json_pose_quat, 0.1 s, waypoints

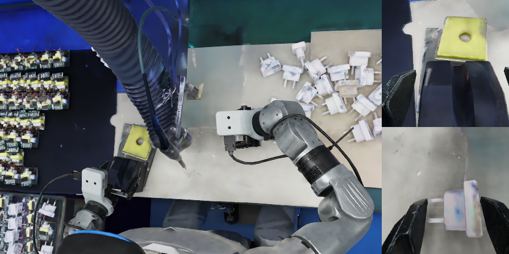R 244 -36 39, -9 71 -70, 99 10 -2, 50. L 154 214 63, 77 -15 -62, -18 -98 1, 82. Camera 153 -200 860, 12 30 -95, 4 -95 -29
{"right": {"position": [0.244, -0.036, 0.039], "rotation": [0.295, -0.620, -0.682, -0.253], "gripper": 0.050}, "left": {"position": [0.154, 0.214, 0.063], "rotation": [0.044, 0.896, -0.079, 0.434], "gripper": 0.082}}

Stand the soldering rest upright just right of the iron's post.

{"right": {"position": [0.217, -0.104, 0.052], "rotation": [0.280, -0.659, -0.643, -0.272], "gripper": 0.040}, "left": {"position": [0.150, 0.214, 0.042], "rotation": [0.043, 0.896, -0.087, 0.432]}}
